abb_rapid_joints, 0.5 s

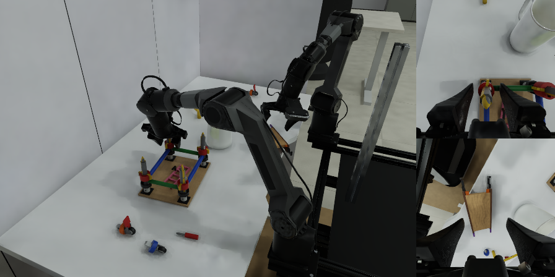R joints 69 78 -44 -16 55 -48, 138 -107 87, 25 3 -97, 80 55 22, 87. L joints -14 121 -99 -26 64 80, 431 112 70, 5 -43 -90, -99 -11 0, 55. Camera -31 842 643, 34 -77 -55, -91 -41 0
T_ROB_R: MoveAbsJ [68.5,78.3,-44.1,-16.5,54.7,-48.0], vmax, fine, tool0;
T_ROB_R: g_MoveTo 87.0;
T_ROB_L: MoveAbsJ [-14.2,121.2,-99.4,-25.9,63.9,80.2], vmax, fine, tool0;
T_ROB_L: g_MoveTo 54.9;

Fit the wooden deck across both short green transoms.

T_ROB_R: MoveAbsJ [68.2,78.0,-44.5,-17.6,56.4,-49.7], vmax, fine, tool0;
T_ROB_R: g_MoveTo 86.1;
T_ROB_L: g_MoveTo 56.3;
